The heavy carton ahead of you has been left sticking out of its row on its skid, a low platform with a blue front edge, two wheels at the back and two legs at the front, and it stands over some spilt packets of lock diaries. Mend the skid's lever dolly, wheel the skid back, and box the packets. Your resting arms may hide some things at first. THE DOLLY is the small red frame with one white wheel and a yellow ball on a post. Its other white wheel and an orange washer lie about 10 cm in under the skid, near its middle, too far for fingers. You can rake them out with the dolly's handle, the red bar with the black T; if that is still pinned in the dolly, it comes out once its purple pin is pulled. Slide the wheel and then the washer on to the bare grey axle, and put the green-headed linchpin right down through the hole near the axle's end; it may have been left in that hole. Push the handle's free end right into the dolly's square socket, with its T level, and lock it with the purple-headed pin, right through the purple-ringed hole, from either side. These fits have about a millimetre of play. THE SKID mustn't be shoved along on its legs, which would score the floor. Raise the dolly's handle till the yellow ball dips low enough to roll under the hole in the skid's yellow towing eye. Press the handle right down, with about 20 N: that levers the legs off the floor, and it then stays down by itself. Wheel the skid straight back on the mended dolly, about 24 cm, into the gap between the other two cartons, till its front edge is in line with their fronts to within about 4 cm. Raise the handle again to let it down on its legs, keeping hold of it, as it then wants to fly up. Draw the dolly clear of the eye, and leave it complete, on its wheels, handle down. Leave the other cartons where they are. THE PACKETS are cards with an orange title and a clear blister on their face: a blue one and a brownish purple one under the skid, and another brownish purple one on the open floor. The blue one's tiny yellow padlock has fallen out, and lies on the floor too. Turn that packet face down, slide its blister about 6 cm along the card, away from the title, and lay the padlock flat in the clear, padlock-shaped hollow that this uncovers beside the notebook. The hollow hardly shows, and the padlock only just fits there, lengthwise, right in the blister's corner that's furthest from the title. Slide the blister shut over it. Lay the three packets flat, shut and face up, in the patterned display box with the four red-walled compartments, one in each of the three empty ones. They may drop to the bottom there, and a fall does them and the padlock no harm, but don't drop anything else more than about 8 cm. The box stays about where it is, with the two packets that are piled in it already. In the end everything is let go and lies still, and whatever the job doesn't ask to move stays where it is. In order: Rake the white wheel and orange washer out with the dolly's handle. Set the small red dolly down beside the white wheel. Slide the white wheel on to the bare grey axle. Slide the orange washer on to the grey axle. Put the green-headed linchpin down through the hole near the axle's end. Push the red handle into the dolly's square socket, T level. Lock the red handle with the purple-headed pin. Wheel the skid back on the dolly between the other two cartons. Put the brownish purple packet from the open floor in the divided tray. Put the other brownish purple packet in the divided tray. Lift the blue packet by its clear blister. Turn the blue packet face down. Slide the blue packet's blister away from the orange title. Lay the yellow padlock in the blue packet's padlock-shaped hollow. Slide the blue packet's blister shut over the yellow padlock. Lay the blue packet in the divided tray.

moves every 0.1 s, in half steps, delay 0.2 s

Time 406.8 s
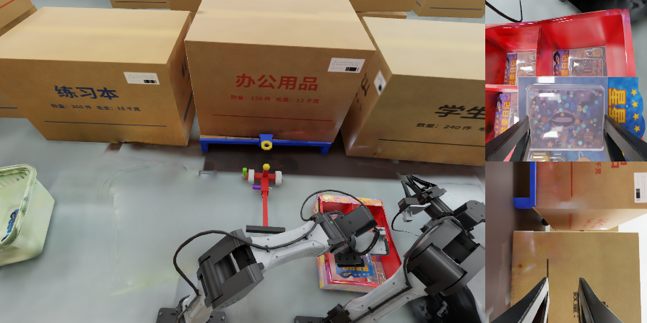C552 R637666362461501592500400501030 L585679306560580506492514401067

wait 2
L504502506502500498490
L509504509504500494490
L507514512504500494490
L503530512
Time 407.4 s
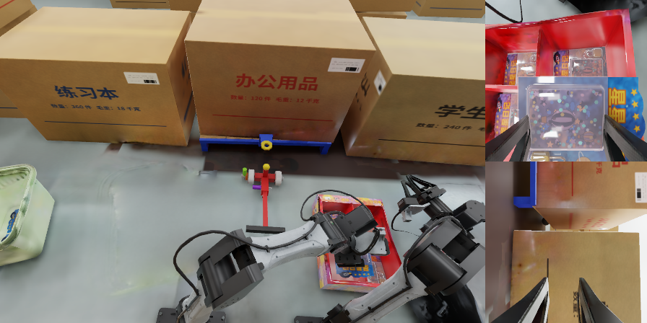C552 R638667362461501592499400501030 L585679306561579506492514401067

L495548508
L490554505500500504490
L490548503498500506490
L488538503499500508490
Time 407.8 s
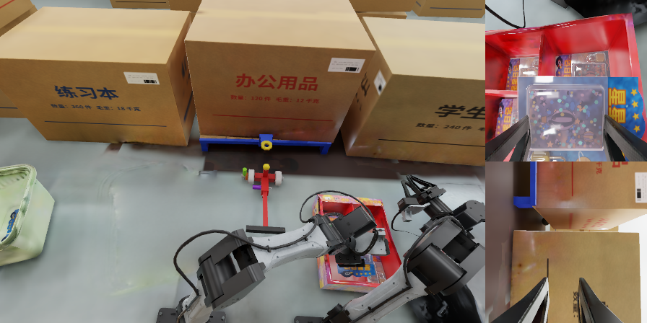C552 R638667362461501592499400501030 L586681307563577507492516402067

L490526499
L488520497500500504490
L484520493
L477520491
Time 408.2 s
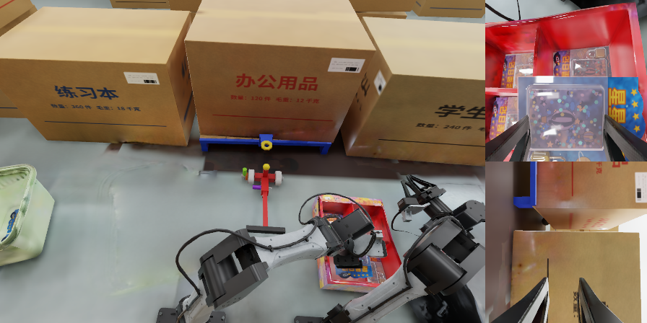C552 R638667362461501592499400501030 L586683307562578507491515402067

L477518491
L482510493502498498490
L488504495
L488504495
